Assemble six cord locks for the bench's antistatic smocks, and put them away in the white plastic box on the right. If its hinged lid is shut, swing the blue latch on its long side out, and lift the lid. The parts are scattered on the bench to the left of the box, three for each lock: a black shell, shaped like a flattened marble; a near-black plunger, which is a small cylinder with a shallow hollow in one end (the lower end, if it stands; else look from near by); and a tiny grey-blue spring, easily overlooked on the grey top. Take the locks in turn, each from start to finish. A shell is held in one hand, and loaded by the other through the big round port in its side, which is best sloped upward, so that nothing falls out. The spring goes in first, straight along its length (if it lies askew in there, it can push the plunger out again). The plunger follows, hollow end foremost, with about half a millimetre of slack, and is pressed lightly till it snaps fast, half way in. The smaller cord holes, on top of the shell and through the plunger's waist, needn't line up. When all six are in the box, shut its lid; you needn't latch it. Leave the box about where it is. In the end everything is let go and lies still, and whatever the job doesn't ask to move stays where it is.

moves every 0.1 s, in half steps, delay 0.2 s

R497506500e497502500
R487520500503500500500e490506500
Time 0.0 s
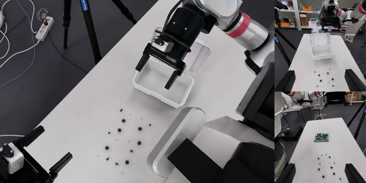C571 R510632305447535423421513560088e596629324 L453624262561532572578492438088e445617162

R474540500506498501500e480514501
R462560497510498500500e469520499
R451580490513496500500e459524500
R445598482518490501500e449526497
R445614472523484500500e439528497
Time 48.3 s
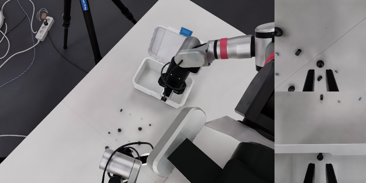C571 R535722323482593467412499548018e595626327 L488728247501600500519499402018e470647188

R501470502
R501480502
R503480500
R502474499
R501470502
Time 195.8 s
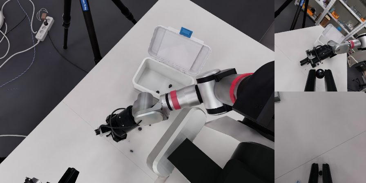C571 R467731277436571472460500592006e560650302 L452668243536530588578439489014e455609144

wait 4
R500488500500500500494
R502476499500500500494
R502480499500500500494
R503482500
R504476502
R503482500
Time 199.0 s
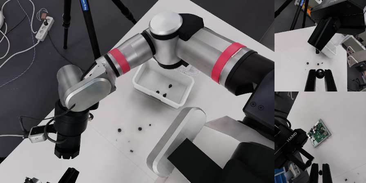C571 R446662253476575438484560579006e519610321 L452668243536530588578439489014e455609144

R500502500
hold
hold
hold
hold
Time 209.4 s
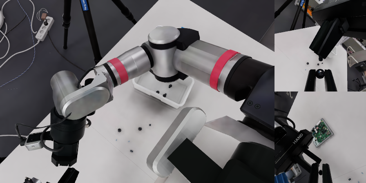C571 R446662249476576439485559579006e519617316 L452668244536530588578439489014e454609144

R497498510
R497500510
R499500511
R500500513
R497498512
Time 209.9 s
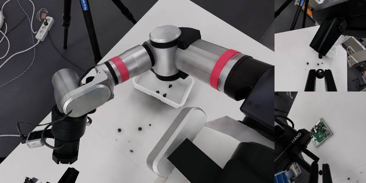C571 R447662250476576439485559579006e519617317 L452668244536530588578439489014e454609144

R497498512
R497498512
R497500512
R499500511
R497500510
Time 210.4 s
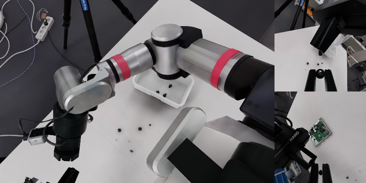C571 R447662252476576439485559579006e520617318 L452668244536530588578439489014e454609144

R497498505
R497498505
R497498505
R495498507
R495498504
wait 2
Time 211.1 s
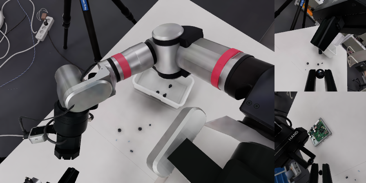C571 R447662253476575439485559579006e521617318 L452668244536530588578439489014e454609144

hold
R495496491506504513494
R491494479511510527494
R498496471512510531494
R499498476512508531494
R501498482509504521494
R503502485507504515494
R503506485507504515494
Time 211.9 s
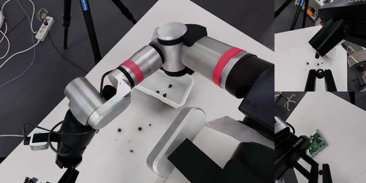C571 R445661249454573449480548586006e525620321 L452668244536530588578439489014e454609144

R508508481505504516494
R508506481506504518494
R506504485503502510494
R506506488
R507506492e509522485
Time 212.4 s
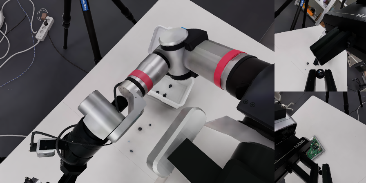C571 R445662247441568456478539589006e528624320 L452668244536530588578439489014e455609144

R508508491e510526484
R507508489
R507504492
R507500492
R508500494
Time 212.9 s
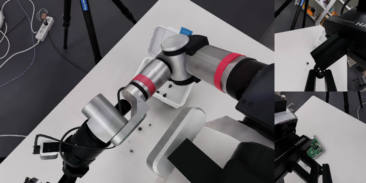C571 R446663245441567456478539589006e530628317 L452668244536530588578439489014e455609144

R508500494
R507498492e505512491
R507498492499498496494e504512489
R508496491
R507494489
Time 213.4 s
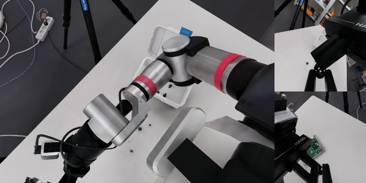C571 R447663246441568457478538590006e531629317 L453668244537530588578439488014e455609144

R507498489495496494494
R504502492494494489494
R502502496496494488494
R502502496496496488494
R502504496496496488494
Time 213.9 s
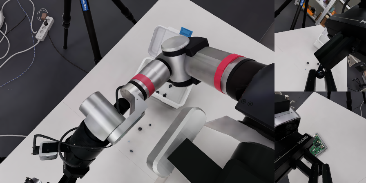C571 R448662245446570453478543588006e529628317 L452668243536530588578439489014e455609144

R502504496496496488494
R502504496496496488494
R502504496495496491494
R502504496497496492494
R502504496498496491494
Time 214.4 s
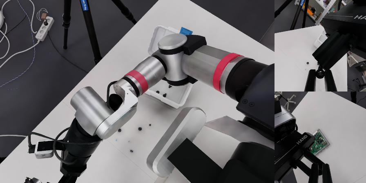C571 R447663245454572448480548585006e526626316 L452668243536530588578439489014e455609144

R503504495497496490494
R503504495497496490494
R503504495495496491494
R502504493495496491494
R503504495497498490494
